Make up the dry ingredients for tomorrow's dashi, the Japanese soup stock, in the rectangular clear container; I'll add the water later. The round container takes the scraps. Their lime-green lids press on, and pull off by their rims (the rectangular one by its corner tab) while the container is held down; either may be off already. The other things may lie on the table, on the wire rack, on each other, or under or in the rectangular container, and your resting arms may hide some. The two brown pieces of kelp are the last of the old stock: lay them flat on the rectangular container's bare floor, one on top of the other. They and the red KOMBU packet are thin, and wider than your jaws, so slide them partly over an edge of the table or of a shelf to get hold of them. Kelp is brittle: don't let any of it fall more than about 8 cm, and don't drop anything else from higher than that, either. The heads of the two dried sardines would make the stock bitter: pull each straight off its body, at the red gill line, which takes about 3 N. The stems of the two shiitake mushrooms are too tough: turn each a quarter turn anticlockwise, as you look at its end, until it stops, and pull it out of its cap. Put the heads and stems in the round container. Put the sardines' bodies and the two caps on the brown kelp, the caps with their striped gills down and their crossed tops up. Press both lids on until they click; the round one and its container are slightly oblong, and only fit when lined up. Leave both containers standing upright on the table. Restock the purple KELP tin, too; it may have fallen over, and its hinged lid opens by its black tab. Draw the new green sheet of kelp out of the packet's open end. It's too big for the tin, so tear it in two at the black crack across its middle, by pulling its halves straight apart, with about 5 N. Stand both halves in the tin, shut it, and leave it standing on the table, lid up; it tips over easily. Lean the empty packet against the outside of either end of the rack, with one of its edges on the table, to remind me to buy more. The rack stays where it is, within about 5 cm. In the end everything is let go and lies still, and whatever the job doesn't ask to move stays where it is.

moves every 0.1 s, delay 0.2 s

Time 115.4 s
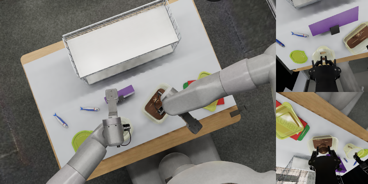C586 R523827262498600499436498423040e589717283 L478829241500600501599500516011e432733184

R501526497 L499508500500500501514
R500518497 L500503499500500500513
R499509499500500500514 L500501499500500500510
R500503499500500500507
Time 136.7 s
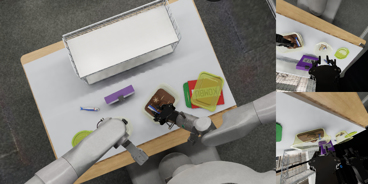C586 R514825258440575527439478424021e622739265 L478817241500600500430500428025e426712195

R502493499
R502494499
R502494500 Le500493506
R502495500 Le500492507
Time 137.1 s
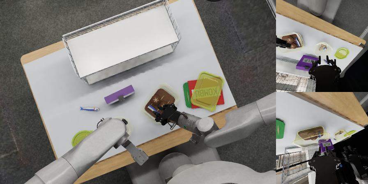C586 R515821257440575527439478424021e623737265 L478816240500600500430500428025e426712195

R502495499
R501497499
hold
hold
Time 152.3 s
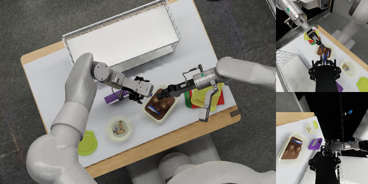C586 R514799269411533468461409514008e633730265 L507805274567571477468500405014e448713227

R501502499 L498499502
R501502499 L498499502
L499499502
L499499502
L498499502
L498499502
R500502487507496498493 L498499502
R500504474514492496493 L499499502
R499501469516490497493 L499499502
R498500471516490497493 L499499502
R495501472515491497493 L499499502
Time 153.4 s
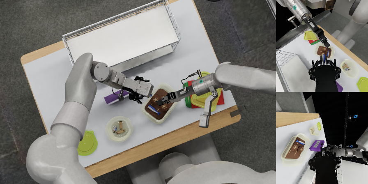C586 R515802261416542466456410499008e634729265 L507805274567571477468500405014e448713227

R492502473515491497493 L499499501
R487503475516490497493
R482502476516489497493 Le504494505
R478503478515489497493 L499499501e504493505
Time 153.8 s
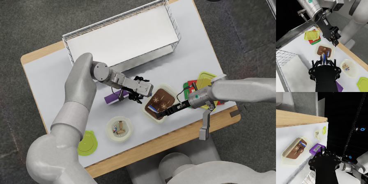C586 R515804252422554467452416475008e635728265 L507805274567571478468500405014e448713227

R475504480515490498493e476515505
R474504480516490498493e472516505 L500499502
R474504478515490497493 L501499502
R474504477515489497493 L500499502
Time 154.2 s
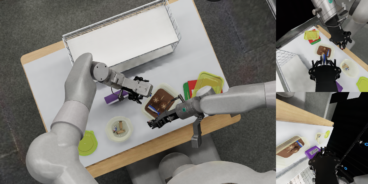C586 R507808243432568471453430446008e625732268 L506805274567571478468500405014e449711228

R473503479515489498493
R475503481514490498493 L508511498502503504490
R477504485513491497493 L517523495505507508490
R482502489510493498493 L518520493504507507490
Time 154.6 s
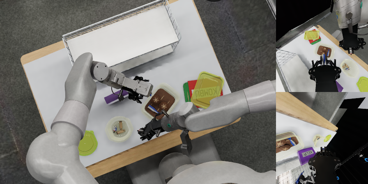C586 R498812235440577479459447426008e612737270 L507806274566572478468500405014e449711229

R481502493511492498493 L517518494506507508490
R480504496514490497493 L518521496510509510490
R476502501516489497493 L523517496511510509490
R477502506516490497493e464499499 L522514498512510508490e506502503
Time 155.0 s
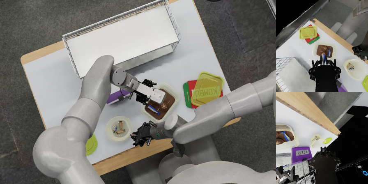C586 R491814232446583487466464413008e599740270 L513816272554581479458504409014e454710232

R479501510515491497493e468498499 L520510500512509506490e502505500
R481501510513491497493 L522506501511507503490
R483502510511493498493 L517505502509506502490
R486503509509494499493 L514505502507506502490
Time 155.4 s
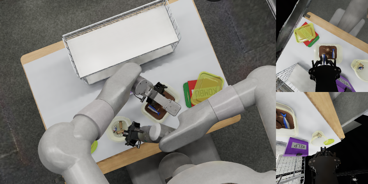C586 R484816235452588498477486404008e586739270 L522822272542590488446514417014e457711234

R488515506506496499493 L510516502505503502490e506517498
R487526505505497499493 L511526500503502500490e508527496
R490528501 L509530497
R492524498 L507528499
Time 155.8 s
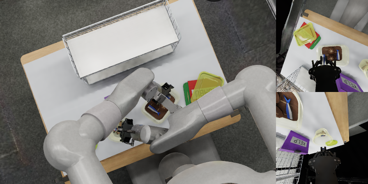C586 R479819239454589505484497401008e578738270 L526825273539592494439520423014e459712235

R495518498e497511489 L504521500
R496514498e499511490 L503515499
R498508496498501500514 L502507501500500501514e501511495
R498501497499500500513 L501502500500500501507e498507496
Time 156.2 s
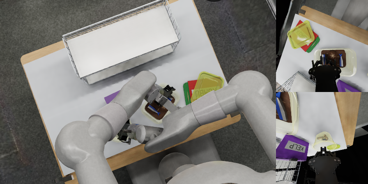C586 R476830240454589507485500401008e574741265 L529837272540592494440521423014e464722234

R497499498499500501510 L501499502500499499505
R498499499 L499499502
L499500502
hold
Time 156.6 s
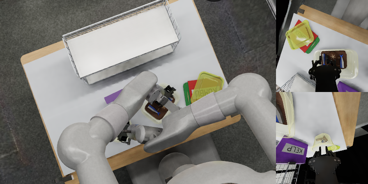C586 R475832239454589506485499401019e574743264 L530838272539592493439520423021e465725233

hold
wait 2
R501492499 L498492501
R502485499 L497485501
R505476500 L495476503
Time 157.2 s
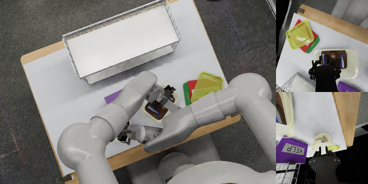C586 R475831239454589506485499401019e574742264 L530838272539592493439520423021e464724233

R506471501 L494470502
R506467501 L493466503e479483495
R507465501 L492464503e479484493
R504478502e508499503 L496478502
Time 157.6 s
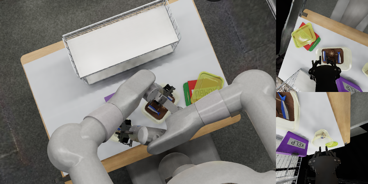C586 R478822238454589506485498401019e577741267 L528828272539592493439520423021e459718233

R501493502e504503499 L499493502
hold
hold
hold
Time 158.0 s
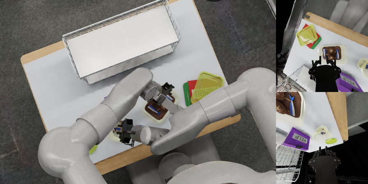C586 R479814239454588506485498401019e580740269 L526821273539592494439521423021e454715231

hold
L488497502499492499500
L477494505499484498500
L469493508499480498500
L471491507498480497500
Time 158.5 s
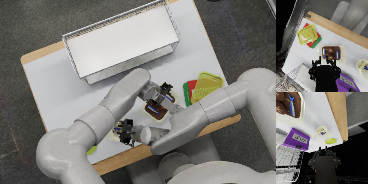C586 R479814239454589506485498401019e580740268 L524820273541591496446520419021e452715229

L469491506498481497500
L468491504499481498500
R514502505497506498500 L470491502499482499500
R528505510494511497500 L472491500499483499500
